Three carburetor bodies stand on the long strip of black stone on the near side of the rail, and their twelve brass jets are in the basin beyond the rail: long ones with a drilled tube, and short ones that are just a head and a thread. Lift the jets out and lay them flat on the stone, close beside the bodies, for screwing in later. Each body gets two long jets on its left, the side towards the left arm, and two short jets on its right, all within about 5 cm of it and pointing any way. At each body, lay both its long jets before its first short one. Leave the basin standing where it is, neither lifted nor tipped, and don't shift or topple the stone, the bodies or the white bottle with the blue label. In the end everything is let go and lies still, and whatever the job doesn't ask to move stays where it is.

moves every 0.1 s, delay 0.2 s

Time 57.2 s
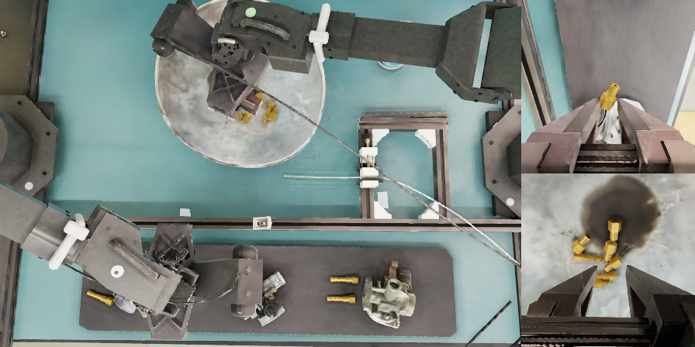C580 R489688316502600497547501588028 L460687238493600501499501400016

L504497500
L505496500
L505496500
L505496501
L505496500
L503497500
L503497500
L503497500
L503497500
L502498501
L501498501
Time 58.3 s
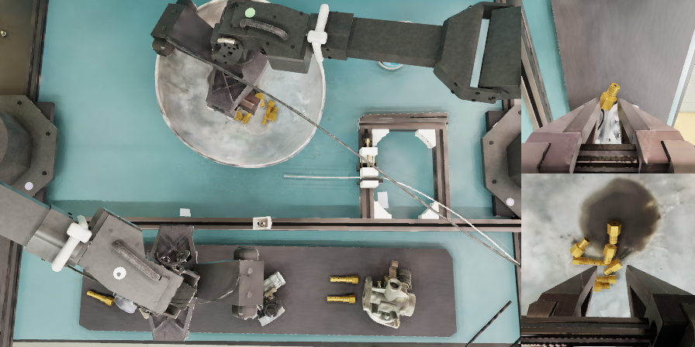C580 R488689317502600497548502588028 L460687238494600500499500400016

L501498501
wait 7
R501508500500505500500 L498509503
R502517499500509500500 L496516506
R502519500500510500500 L494520508
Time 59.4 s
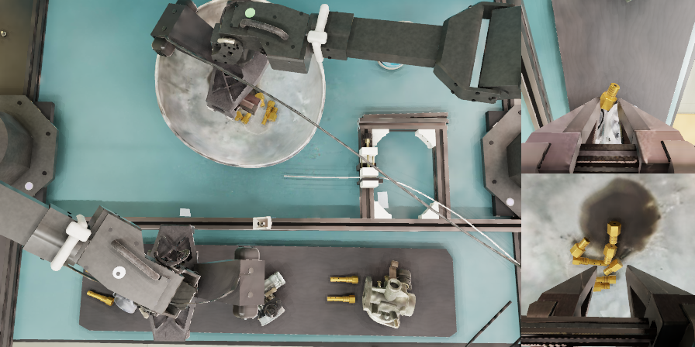C580 R488689317502600497548502588028 L461687238495600500499500400016

R502517500500507499500 L494519507
R501517500500504499500 L495518504
R500515501 L497518503
R499514501 L496519502501501503490
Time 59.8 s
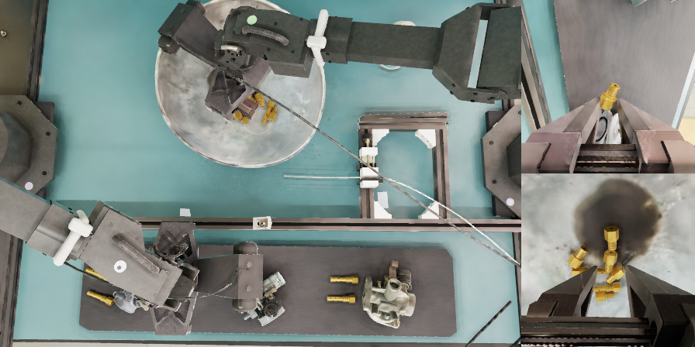C580 R489694317501600497558502582028 L461690239497600499500499400016

R499513500 L496518502501501503490
R499512501 L496516502501500503490
R499510501 L495516502501500503490
R499510500 L495516503501500503490
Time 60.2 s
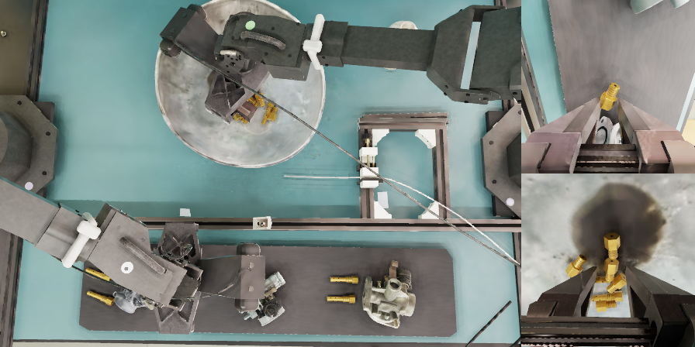C580 R488698317501600497559502581028 L462693239497600499500499400016

R499507500 L494514503501500503490
R500506500 L494511503501500503490
R501504500 L494510503501500503490
R500503500 L494509503502501503490
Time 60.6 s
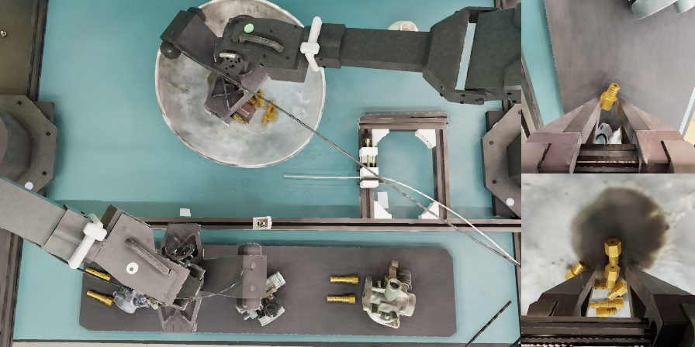C580 R488700317501600497559502581028 L462695239497600499500499400016

R501503500 L494509503502501503490
R501503500 L494509503
R501502500 L495506502
R501502500 L496504501
R501502500 L498502501
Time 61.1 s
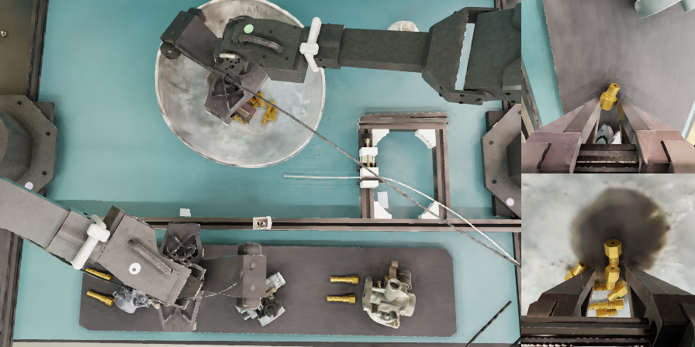C580 R488700317501600497559501581028 L462697239495600500500500400016

R500501500 L499501500
hold
hold
hold
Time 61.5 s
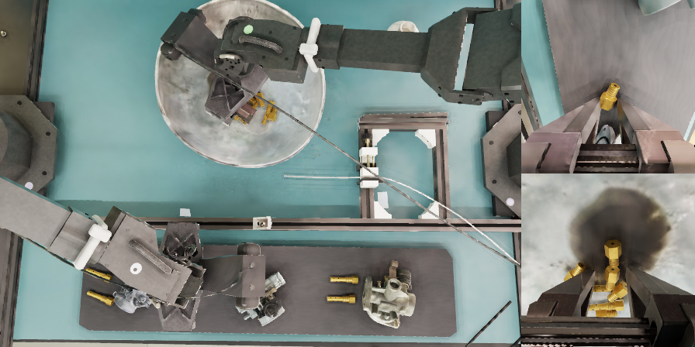C580 R488701317501600497559501581028 L461698239494600500499500400016

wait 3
R499500500500500500473 L500500500500500499514
R500500501500500500472 L500499500500500499508
R500500499500500500485 L500500500500500500505
R499500500500500500489
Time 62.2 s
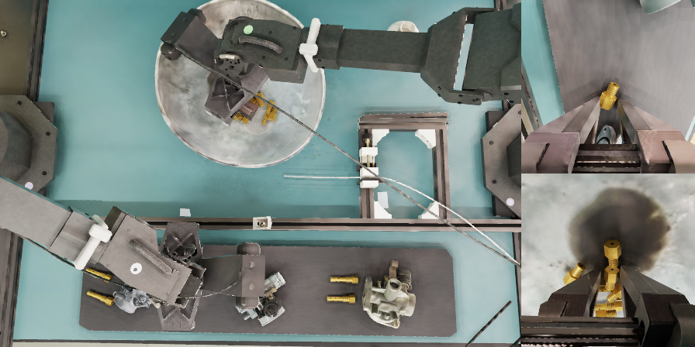C580 R488701317502600497559501581016 L461698239494600500499500400017

R499500500500500500489 L501498499
R500500499500500500489
R502485499 L501489499
R505469499500499500490 L500480500
R520454492500497501490 L502466506499498498500
R531441488501495503490 L504457512499496497500
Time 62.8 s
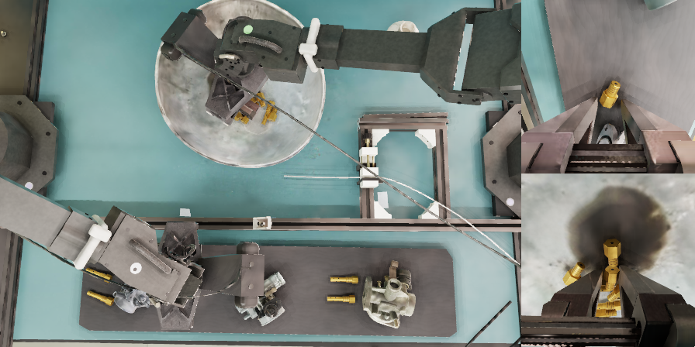C580 R489700317503600497559501581013 L460697240493600501499501400023

R535446487501494503490 L504461519499495497500
R534457486501494502490 L504469524499494498500
R532464485501494502490 L502475526499493498500
R523474488501496501490 L500483520500495499500
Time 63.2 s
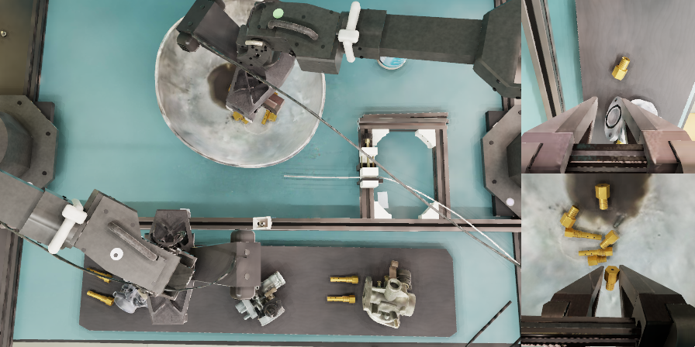C580 R499685314502600497556501583013 L460686244494600500502500400023

R522475487500496501490 L498483521500495499500
R527475486500495500490 L496482524500494500500
R529472484501494501490 L497479528500493499500
R532478481501493502490 L497480530500493499500
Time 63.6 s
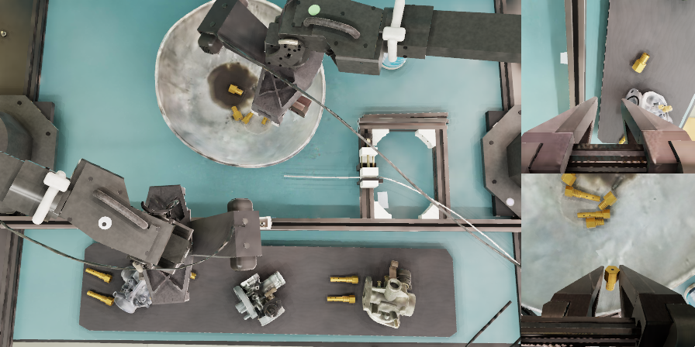C580 R507676310502600498552501585013 L460679251495600499509500400023

R535486479500493501490 L497481532500493499500
R537494477500492501490 L499487532500492499500
R537499477501492501490 L500492532501491499500
R536503475501492501490 L503497532501491499500
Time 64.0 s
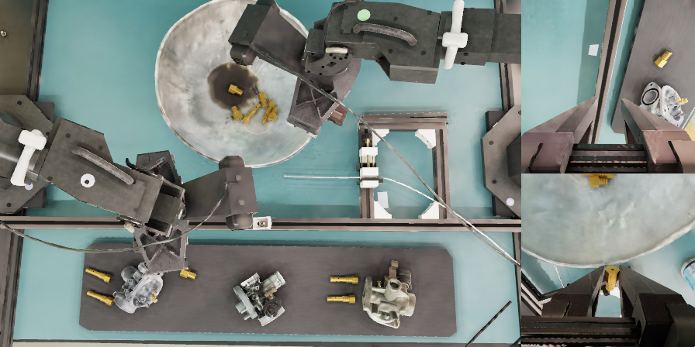C580 R518669305501600498546501589013 L459673260496600499518499402023

R535504474500492500490 L505498531500491499500
R534505473500492500490 L507500531500492500500
R533506472500492500490 L509499530500491499500
R530506469500492500490 L511500529500491499500
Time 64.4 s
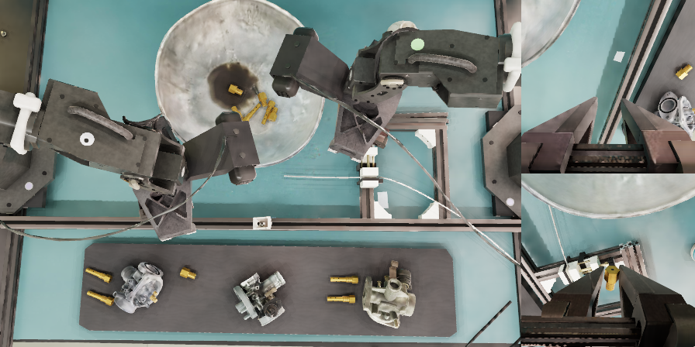C580 R531669296499600499539501592013 L461671270497600499528500404023

R530507468501492500490 L515500528501491499500
R527507466501492500490 L519500528501491499500
R525508464500492500490 L520500527501491499500
R523508463500492500490 L521500527500491499500
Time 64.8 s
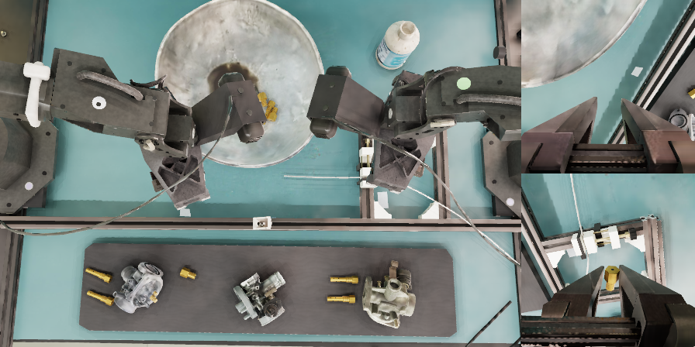C580 R541670286498600499531502595013 L465671280498600499538500408023

R521509463500493499490 L521501526501491498500
R518509462501493499490 L521505525501491499500
R516509461501493499490 L522507525501492499500
R515509461501492499490 L522510524500492499500
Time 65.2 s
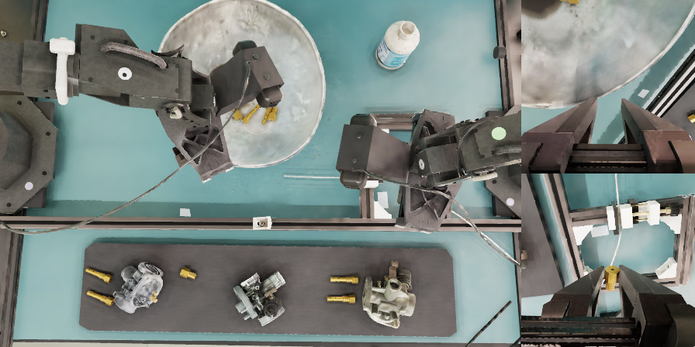C580 R547671274497600498524502597013 L470672287499600499546500411023

R514508461501492500490 L522512524500492498500
R513509461501493500490 L521513523500492498500
R514510461501493499490 L521514522501492498500
R514511461502493498490 L521513522501493498500
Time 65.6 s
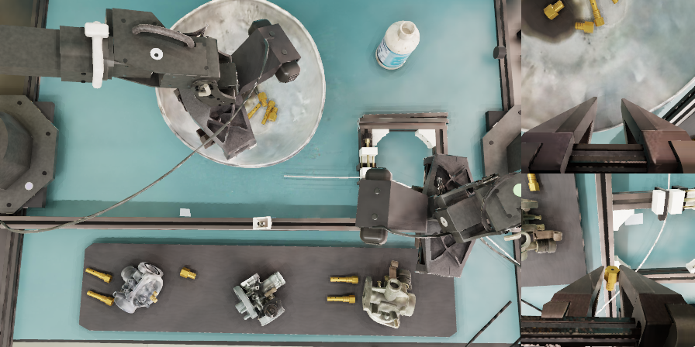C580 R552672259496600498516502599013 L478676295499600500555500416023

R513511462502493499490 L521513523501493498500
R508508474501495499490 L514508517501495499500
R508509478501496500490 L511509515501496499500
R508512480501497500490 L511510513500497499500
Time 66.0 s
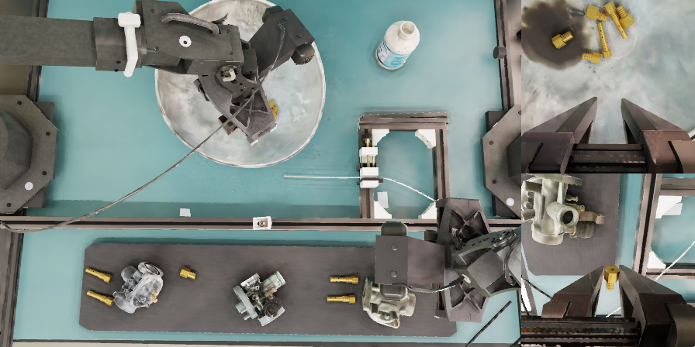C580 R558675246496600499508501600013 L484682302500600500561500421023

R509513478501496500490 L511511513500496498500
R507510486501497499490 L508506511500497499500
R504513493 L506505507
R502515496 L505506504
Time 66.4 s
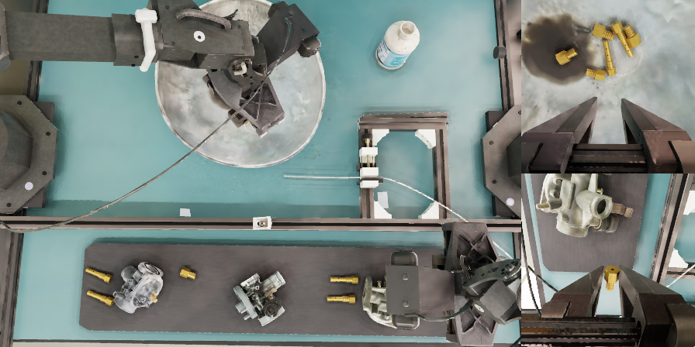C580 R560677240495600499506502600013 L486685305500600500563500422023

R503517497 L505506504
R505517499 L504506504
R505516500502498499490 L503506503
R505516500502498499490 L502506503
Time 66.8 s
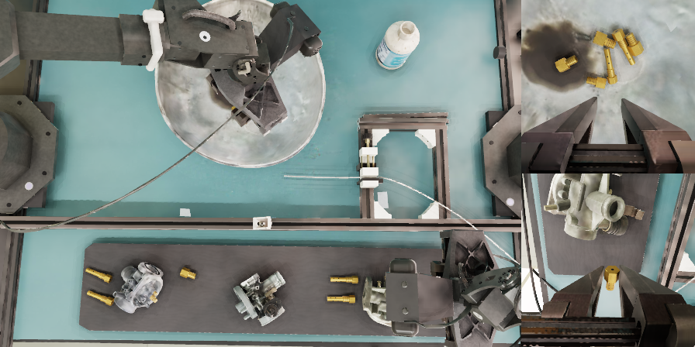C580 R560679237495600498505502600013 L487688306500600500564500423023

R504516500502498499490 L501507503
R505515500502499498490 L500506503
R504512501502499498490 L499505503
R504509502502499498490 L499503503
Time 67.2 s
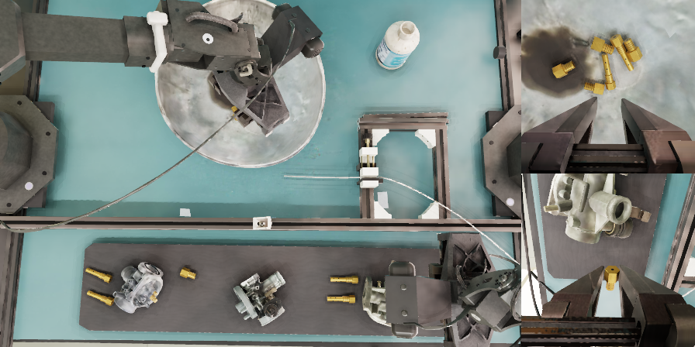C580 R561683236494600498504503600013 L488690306501600501564500423023

R504508502502499498490 L499502503
R504508502502499498490 L499501503
R504508502502499498490 L499501502
R504507502
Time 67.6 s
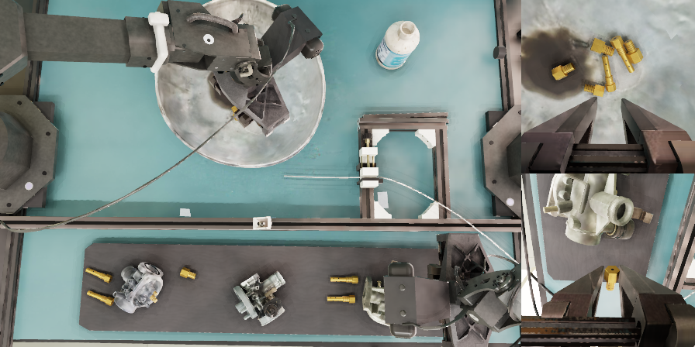C580 R561683236495600498505503600013 L488690306501600501564500423023

R503505501
R502503501
R502502500
hold
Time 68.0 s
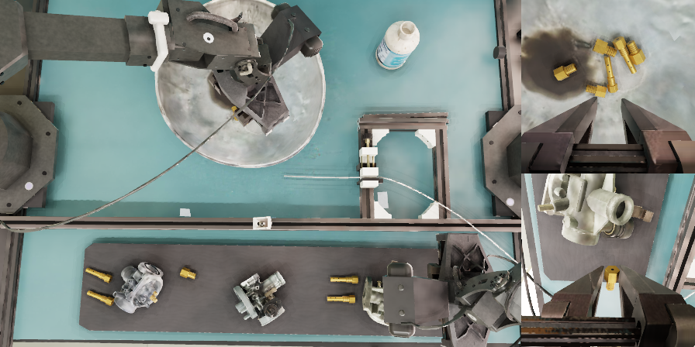C580 R561685237496600499504501600013 L488691307501600500564500423023

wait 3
R500509500 L502509500501498499500
R500516501 L503516499501496499500
R500518501 L503518499501496500500
R499513500 L503514498
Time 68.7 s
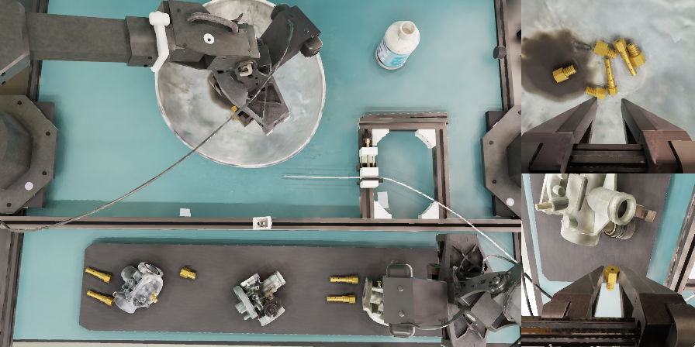C580 R562686237496600499504501600013 L488691307501600501565500424023

R499511500 L502511497
R500510501 L502510498
R500509501 L501509497
R499508501 L501509497
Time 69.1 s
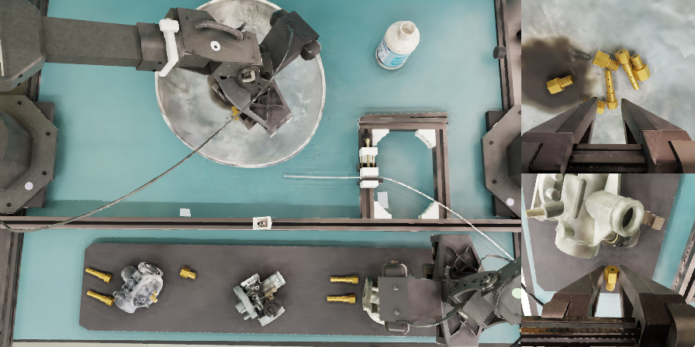C580 R562692237496600499504501600013 L489697307501600501568500427023

R499507500 L501507497
R499507501 L501506497
R499507501 L501506497
R500505501 L500504497
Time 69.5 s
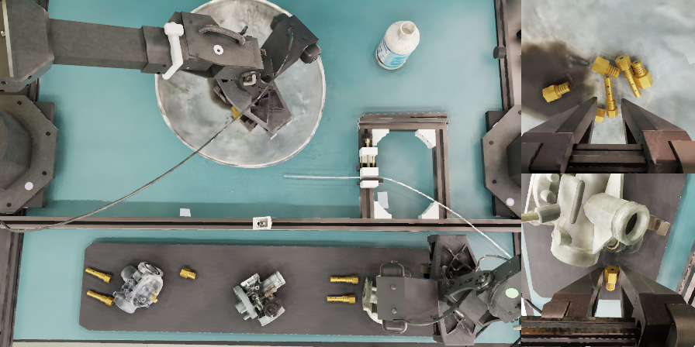C580 R562695237496600499503501600013 L490700307501600501568500427023

R500502501 L500502497
L500501497
L500501497
L500501497
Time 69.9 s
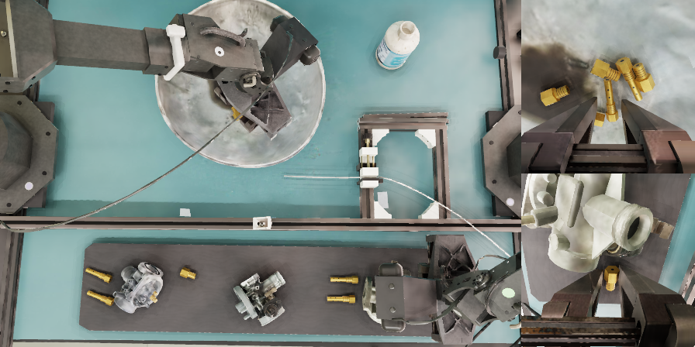C580 R562696237496600499503501600013 L490702307501600501568500427023

L500500498
hold
hold
hold
hold
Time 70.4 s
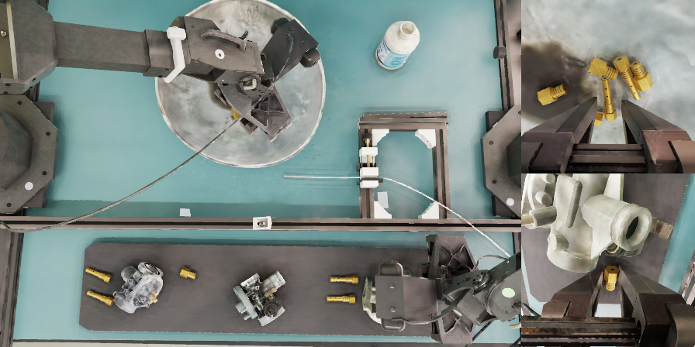C580 R562696237496600500504501600013 L490702307501600501568500426023

hold
L500500500
R499500500500500501514 L500500500500500500477
R499499500500500501508 L500500500500500500477
R500500500500500500505 L500500500500500500490
L500500500500500500493
L500500500500500500493
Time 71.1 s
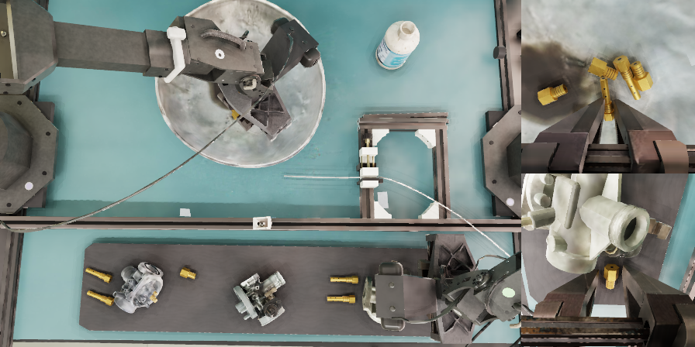C580 R562696237496600500504500600021 L490702307501600502568500426008

L500500500500500500493
R500484500 L499487498
R500468501 L498473497
R493449507499502501500 L490457487500503499493
R486440515499505501500 L483446479500505497493
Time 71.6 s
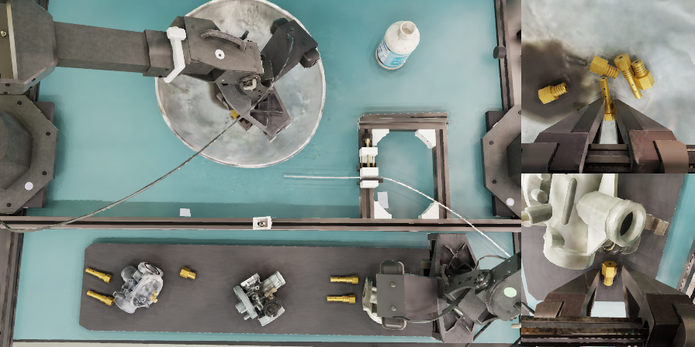C580 R563694238497600501504499600020 L489701306500600501568501426008

R481451520499507501507 L479450476500506497493
R479465522499508501507 L478458478500506499493
R479475521499507501505 L478464480500505499493
R484483513499505502500 L486476488500504499493
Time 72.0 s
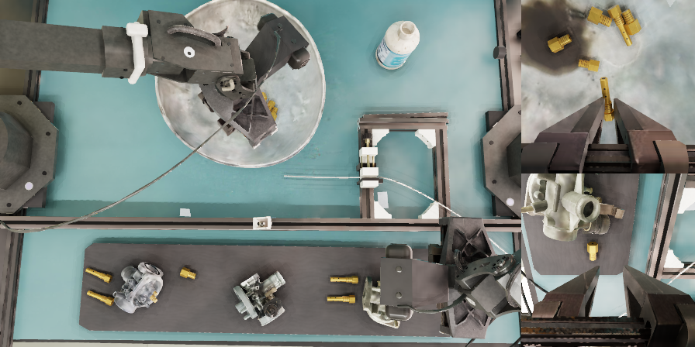C580 R559678243498600501509499600024 L483686300501600501564500423008

R484487513499505502500 L485478488500504499493
R481488515499506501500 L480475486500505499493
R478488517499507501500 L479473484500506499493
R474487522499509501500 L477481480500508499493
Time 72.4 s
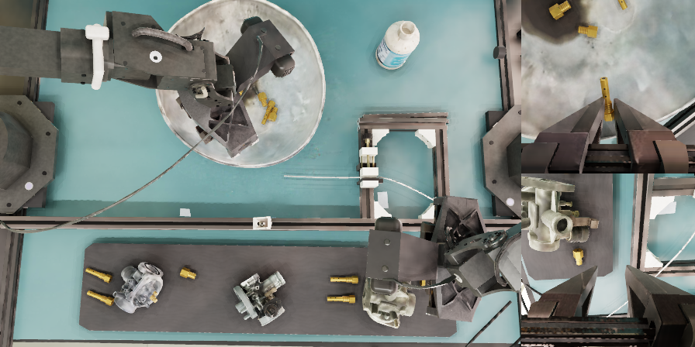C580 R555674249498600501515499599027 L476677295501600501561500420008

R471488524499511501500 L474489478500508500493
R468491528499512500500 L472495475500509500493
R466495528499513500500 L471497474500509500493
R466497528499513500500 L473499474500509499493
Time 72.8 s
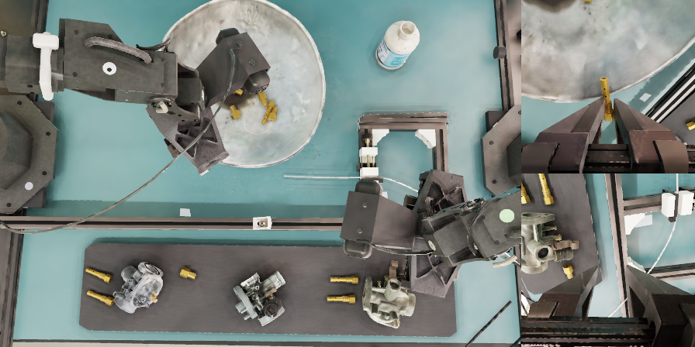C580 R548671255498600501525500597027 L468672289501600501555500417008

R465497528499513500500 L474501473500509499493
R465496528499513500500 L477504471500509500493
R464496528500513501500 L479505470499509500493
R464497528500514501500 L483506468500509500493
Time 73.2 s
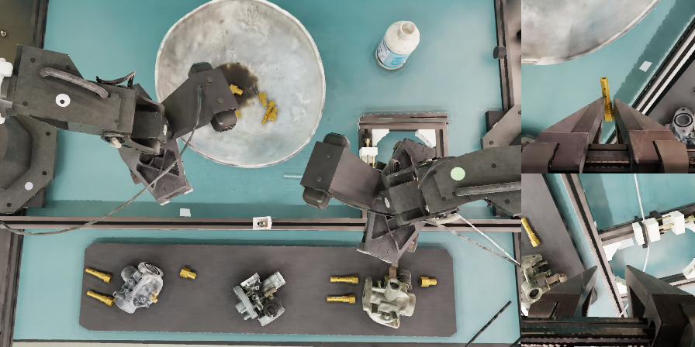C580 R536670267499600500541500591027 L457671279502600501544500410008

R464497527499514501500 L487506466500509500493
R464496528499514501500 L493507464500509500493
R464496528499514501500 L499506464500509500493
R464496528499514500500 L507507465500508501493
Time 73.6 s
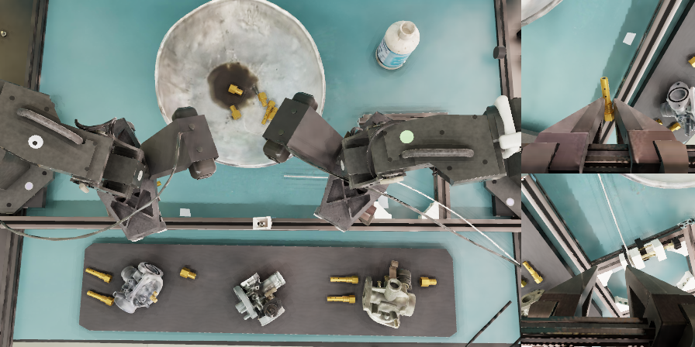C580 R525670276500600500555500583027 L451673267502600500534500406008

R463496528499514501500 L514507464500508500493
R464496528500514501500 L521505465499508499493
R464497528500514501500 L523505466499508499493
R464501528500513501500 L526505467500508500493
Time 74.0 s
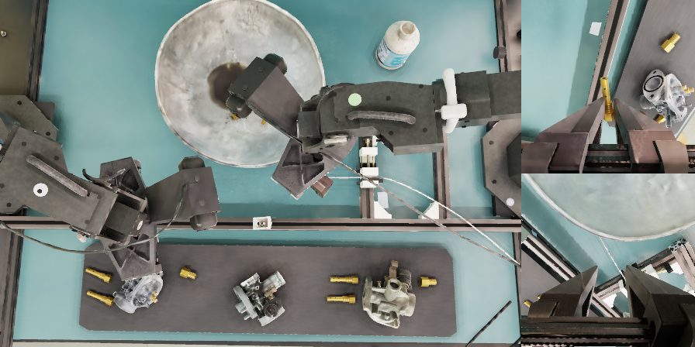C580 R515670284502600499566499575027 L451675257501600501525500403008

R465505529499513502500 L527505467500508500493
R466508528499512502500 L528505468500508500493
R466509527500512502500 L528504469499509499493
R467510527500511502500 L529504470499509499493
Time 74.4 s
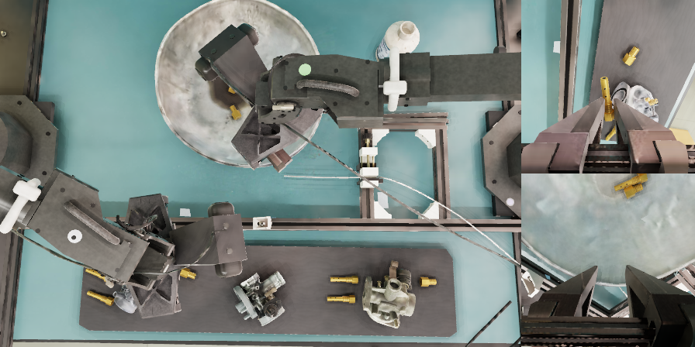C580 R502674294503600499578499562027 L459677245501600500515500401008

R467510527500510502500 L528503470499508499493
R477503520500507502500 L519501479500505500493
R480502518500506503500 L516501479499504499493
R479501517500506503500 L516503480499504499493
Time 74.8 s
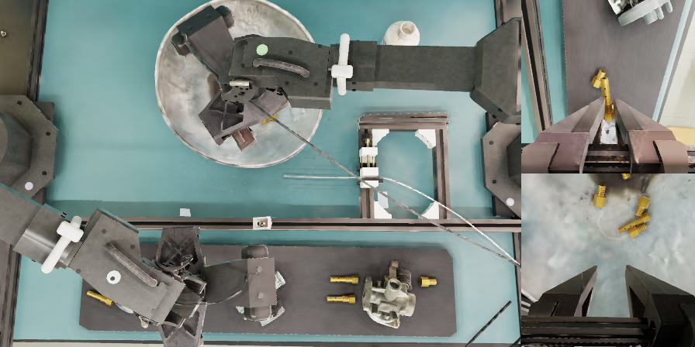C580 R492680302503600498585498552027 L467679235501600500506500400008

R480503517500506502500 L516503479499505499493
R486498514500505502500 L511501485499504499493
R491499510500503503500 L507504490
R493501507500502503500 L506506494
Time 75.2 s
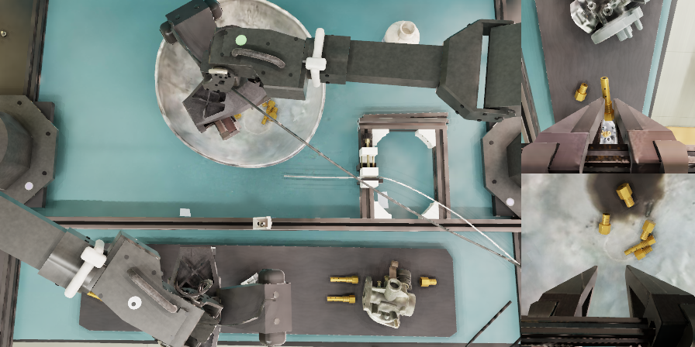C580 R486684306504600498588498547027 L471681230501600500503500400008

R493502506501502503500 L505507494
R494503506501502503500 L505506495
R494501506501502503500 L504506495
R496501506 L503506496
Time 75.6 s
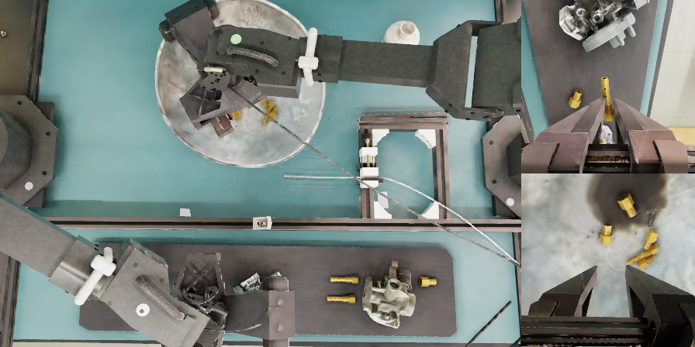C580 R485686307503600497589498546027 L472684228501600500502500400008

R497502506 L503506496
R497502506 L503506496
R498500506 L502504497
R498497506 L501501497
